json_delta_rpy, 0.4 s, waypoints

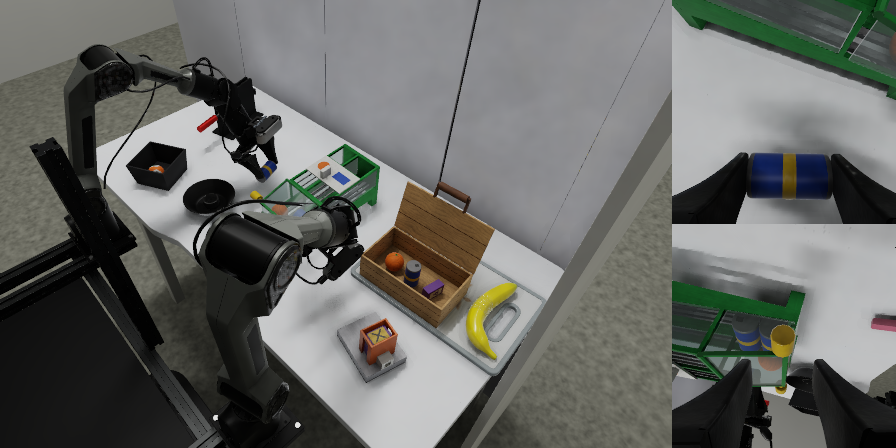R 284 -102 125, 24 60 -76, -96 3 -28, 41. L 392 179 77, 15 -44 -88, -95 -33 0, 57. Camera -122 -603 836, 48 49 -73, 72 -70 0

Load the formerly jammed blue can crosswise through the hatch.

{"right": {"position": {"x": 5.1, "y": -7.3, "z": 1.9}, "rotation": {"roll": -4.2, "pitch": -2.4, "yaw": 3.6}, "grip": 0.64}, "left": {"position": {"x": 9.3, "y": -15.1, "z": 27.8}, "rotation": {"roll": 1.4, "pitch": -2.2, "yaw": 3.1}, "grip": 0.51}}
